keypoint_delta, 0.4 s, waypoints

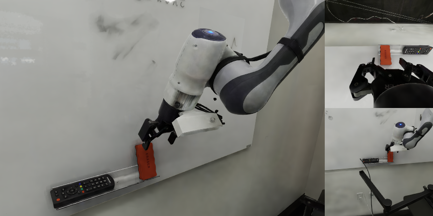R -2 248 567, -28 89 35, -81 -2 -58, 88. Camera 574, 1 23 97, 100 -5 0

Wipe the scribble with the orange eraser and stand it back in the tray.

R496503502498499501497498502
